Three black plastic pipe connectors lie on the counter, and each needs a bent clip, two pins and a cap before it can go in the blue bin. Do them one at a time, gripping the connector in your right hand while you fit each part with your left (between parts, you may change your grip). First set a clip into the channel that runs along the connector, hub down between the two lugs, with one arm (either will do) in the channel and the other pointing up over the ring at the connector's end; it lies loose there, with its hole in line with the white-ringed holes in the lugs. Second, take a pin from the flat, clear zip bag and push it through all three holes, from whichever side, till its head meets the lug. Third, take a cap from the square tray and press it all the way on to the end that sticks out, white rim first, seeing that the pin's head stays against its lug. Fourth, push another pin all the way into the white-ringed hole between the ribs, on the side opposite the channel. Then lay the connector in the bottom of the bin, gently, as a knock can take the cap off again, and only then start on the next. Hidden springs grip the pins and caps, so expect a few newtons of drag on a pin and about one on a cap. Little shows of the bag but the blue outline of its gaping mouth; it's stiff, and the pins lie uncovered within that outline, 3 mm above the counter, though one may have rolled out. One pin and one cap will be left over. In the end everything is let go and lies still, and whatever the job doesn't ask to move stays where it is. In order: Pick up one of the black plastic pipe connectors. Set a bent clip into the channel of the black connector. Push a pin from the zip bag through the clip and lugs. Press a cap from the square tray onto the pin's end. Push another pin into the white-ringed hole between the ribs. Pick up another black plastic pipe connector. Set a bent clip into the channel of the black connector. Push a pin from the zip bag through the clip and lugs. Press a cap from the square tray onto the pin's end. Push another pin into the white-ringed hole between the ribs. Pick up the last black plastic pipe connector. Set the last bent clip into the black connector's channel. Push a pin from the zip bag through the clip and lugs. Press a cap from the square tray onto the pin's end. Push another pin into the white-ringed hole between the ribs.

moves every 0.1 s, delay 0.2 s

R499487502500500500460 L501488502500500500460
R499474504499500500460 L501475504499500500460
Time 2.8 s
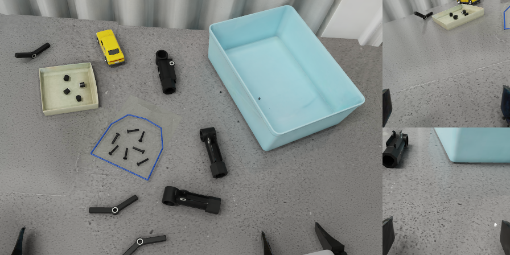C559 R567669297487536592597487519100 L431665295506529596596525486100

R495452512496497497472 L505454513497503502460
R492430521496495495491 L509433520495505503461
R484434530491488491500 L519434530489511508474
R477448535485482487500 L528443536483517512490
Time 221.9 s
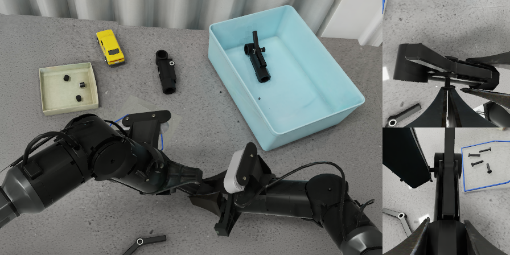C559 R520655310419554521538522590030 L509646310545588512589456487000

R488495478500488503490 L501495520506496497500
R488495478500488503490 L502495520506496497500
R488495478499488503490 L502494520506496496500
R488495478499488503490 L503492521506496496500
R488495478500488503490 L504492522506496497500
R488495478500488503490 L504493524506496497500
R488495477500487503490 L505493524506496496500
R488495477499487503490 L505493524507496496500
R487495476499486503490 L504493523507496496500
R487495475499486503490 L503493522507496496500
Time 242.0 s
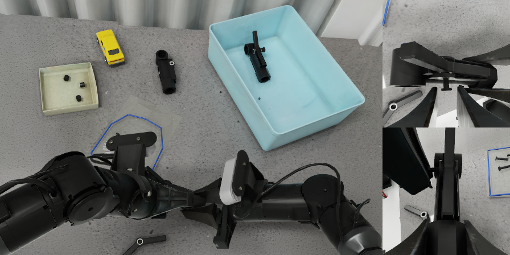C559 R517654303415551510526524593030 L505646302547586521588454488016

L498500504
L499500505
L499501505
L500501504
L499501502
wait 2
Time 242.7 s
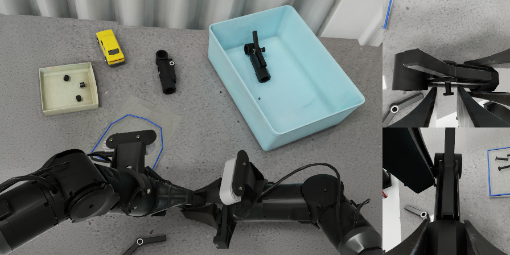C559 R517654303415551510526524593030 L505646303547586521588455489016

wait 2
L500500501500500499484
L500500501500500499484
L500500501500500500495
L500500500501500500495
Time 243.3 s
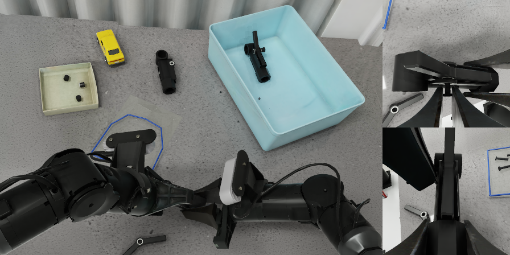C559 R517654303415551510526524593030 L505646303547586521588454489007

L500500500501500500495
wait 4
L499499498
L498499496
L497498493
L496497490
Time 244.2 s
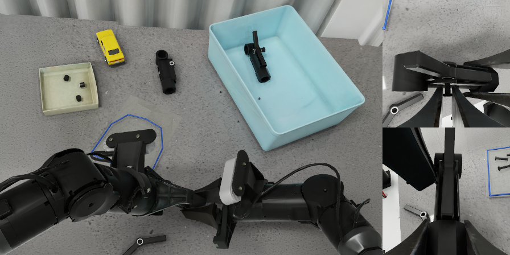C559 R517654303415551510526524593030 L505646303547586521588454488007

L497497493
L498498496
R501500502 L500499501
R501500502 L501500503
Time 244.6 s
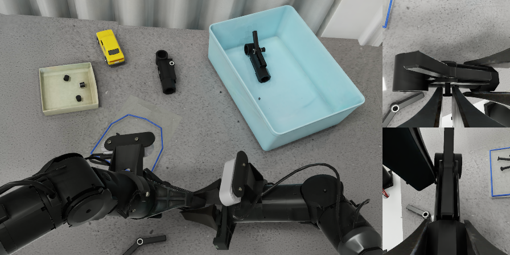C559 R516653302415551509525525594030 L505646302547585522588454488007

R501500502 L501500506
R501500502 L502501509
R501500502 L503501510
L503501511
R499499498 L502501511
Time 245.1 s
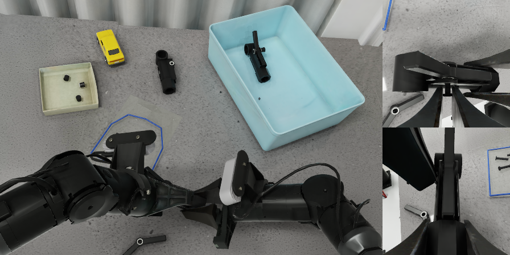C559 R517654303415552511526524593030 L505646303547585522588455488007

R498499497 L502501512
R497498495 L501501511
R497498494500497501490 L501501510
R496498493500496501490 L500500508
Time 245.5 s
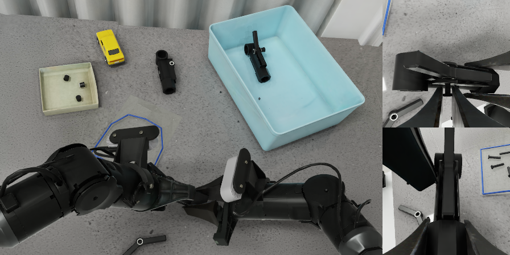C559 R518654305416552514530523593030 L506646305547586521588454487007

R496497492500496501490 L500500507
R496497492499495501490 L498499502
R496497492499496501490 L497498498
R496497492499496501490 L497498495
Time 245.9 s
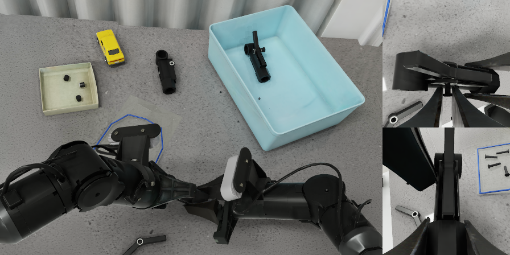C559 R518654306416553515531523592030 L506647306547586521588454487007

R496497491500495501490 L496498492
R496497492500496502490 L496497493
R496497493500496502490 L496497494
R497497495500497501490 L497498496
R497498495 L497498497
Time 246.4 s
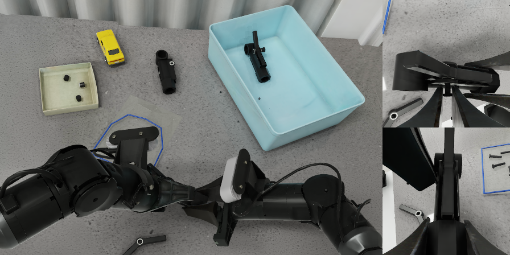C559 R517654304416552513529524593030 L506647305547586521588454488007

R497498496 L497498498
R497498496 L497498498
R498498496 L498498498
R498498496 L498498498
R498498496 L498498499
R498498496 L498498498
R498498496 L498498498
R498498496 L498498499
R498498497 L498498498
R498498497 L498498499
R498498497 L498498499
R498498497 L498498499
R498498497 L498498499
R498498497 L498498499
R499498498 L498498499
R499499499 L498499499
hold
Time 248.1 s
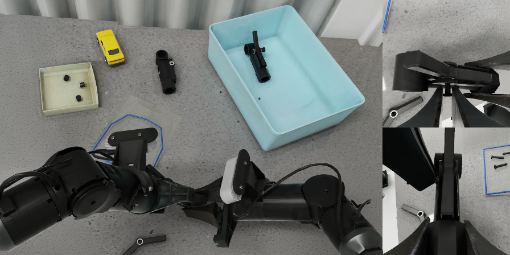C559 R517654304415552512528524593030 L506646304547585521588454488007

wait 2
L498499498
L497499496
L496498493
L496497492
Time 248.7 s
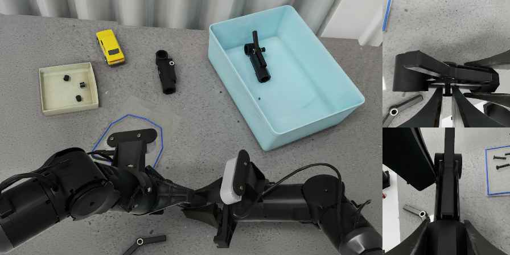C559 R517654303415552511527525593030 L505646303547585521588454488007

R501500502 L498498494
R502501503 L499499497
R502502504 L500501502
R502502504 L501501505
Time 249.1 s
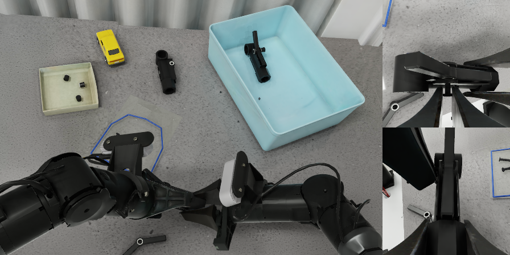C559 R516653302414551509524524594030 L505645302547585522588454488007

R502502504 L502502508
R502502504 L503502510
R502502504 L504503513
R502502502 L504503514
L504503514
